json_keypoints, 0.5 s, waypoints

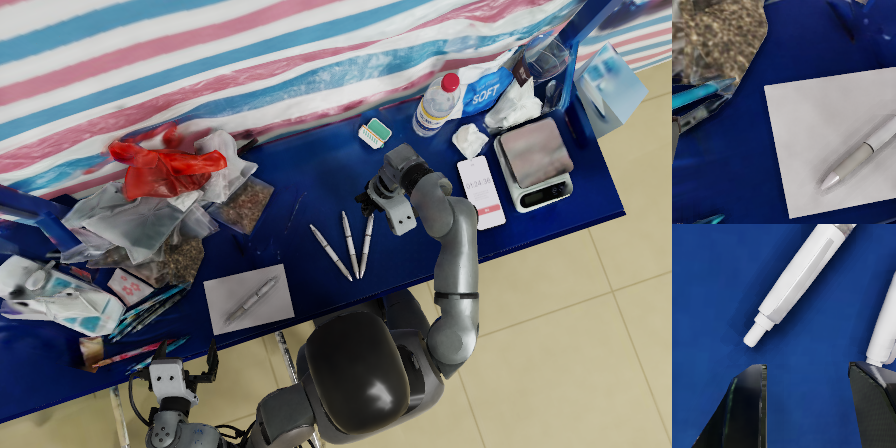R 274 -129 50, -16 29 -94, -11 94 31, 24. L 153 279 183, 75 -33 -58, -36 -93 6, 82. Camera 152 -1 1182, 11 -4 -99, -37 -93 0
{"right": {"points": [293.0, -164.1, 163.1, 276.4, -149.9, 43.0, 271.6, -108.0, 56.8]}, "left": {"points": [63.6, 318.4, 253.0, 134.7, 231.9, 186.3, 171.5, 326.6, 180.5]}}

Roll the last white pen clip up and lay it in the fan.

{"right": {"points": [280.4, -288.3, 190.3, 263.2, -274.8, 70.1, 268.3, -231.4, 82.9]}, "left": {"points": [63.6, 318.6, 253.1, 134.7, 232.2, 186.4, 171.5, 326.9, 180.6]}}
